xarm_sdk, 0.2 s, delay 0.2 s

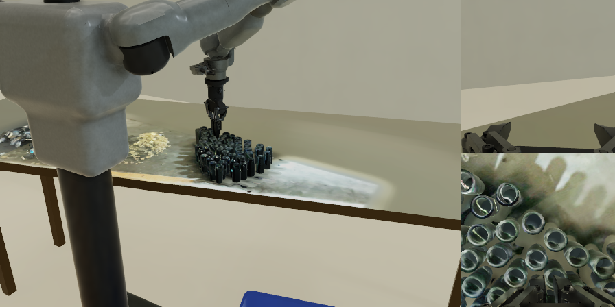R 438 -128 57, 0 0 -100, 50 87 0, 11. L 413 345 227, 93 -23 -27, -25 -97 -1, 89. Camera -691 -798 569, 80 44 -40, 48 -88 0
right.set_servo_cartesian([437.5, -127.5, 57.3, 179.8, 0.0, 150.3])
right.set_gripper_position(109)
left.set_servo_cartesian([412.7, 344.5, 226.7, -177.0, -74.1, -17.1])
left.set_gripper_position(850)

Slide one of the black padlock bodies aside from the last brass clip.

right.set_servo_cartesian([436.4, -127.5, 46.7, 180.0, 0.0, 150.3])
right.set_gripper_position(99)
